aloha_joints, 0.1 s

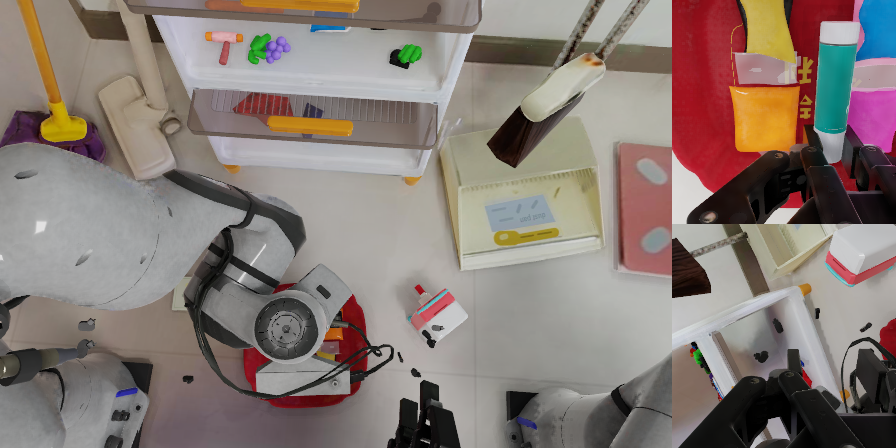R joints 54 -66 79 -160 5 108 31, 26 -119 252, 89 -6 -46, -41 38 -83, 48. L joints -40 8 -22 -159 56 164 -122, 153 52 24, 20 3 -98, -9 100 1, 22. Camera -2 -17 973, 33 2 -94, 7 -100 0
[-0.693, 0.142, -0.380, -2.772, 0.978, 2.857, -2.135, 0.24, 0.951, -1.158, 1.378, -2.798, 0.089, 1.882, 0.542, 0.54]

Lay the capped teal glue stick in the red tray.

[-0.708, 0.153, -0.373, -2.767, 0.979, 2.867, -2.148, 0.00, 0.951, -1.158, 1.377, -2.798, 0.089, 1.882, 0.542, 0.54]
